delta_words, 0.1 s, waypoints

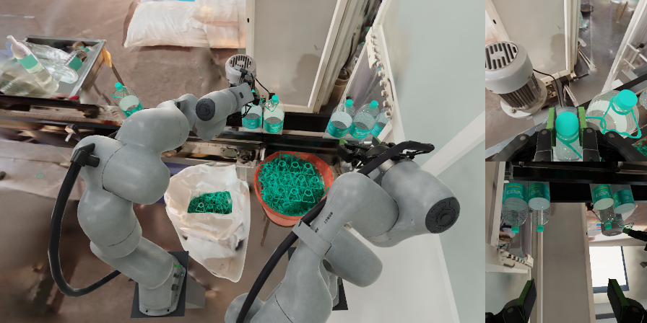R 316 646 441, -7 55 83, -100 -3 -6, 87. L 31 823 805, 45 52 72, 85 -1 -52, 28. Camera 1182, -1 86 50, 100 1 0

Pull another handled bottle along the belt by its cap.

L right 1 down 1 away 4 ccw 1 close 28
